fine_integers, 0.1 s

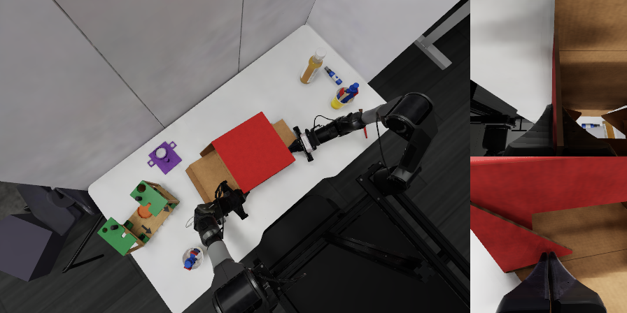R 309 -93 36, 25 84 -48, 96 -29 0, 0. L 283 142 79, -8 -69 -72, 99 -10 -2, 2. Camera 280 197 948, 15 -13 -98, -62 -78 1
30875,-9323,3614,-18275,-13578,-10818,0,28320,14245,7876,18776,17049,-7678,250

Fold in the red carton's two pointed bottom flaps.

30408,-11238,5203,-17964,-14150,-11105,0,28343,14244,7876,18755,17077,-7686,0
